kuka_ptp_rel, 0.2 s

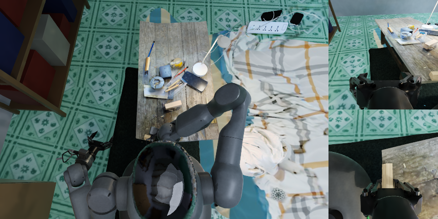R joints 41 78 -103 119 110 -24 27, 276 74 15, 9 33 -94, 97 -24 1, 30. L joints 110 -82 -75 -135 -12 34 47, 290 337 113, 77 -22 -60, -26 -97 2, 97. Camera 39 0 1255, 33 0 -95, -1 -100 0

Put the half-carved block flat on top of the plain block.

R: PTP_REL {A1 2.43, A2 -0.83, A3 1.34, A4 1.57, A5 1.88, A6 -1.19, A7 -0.24}
R: GRIP(0.0)
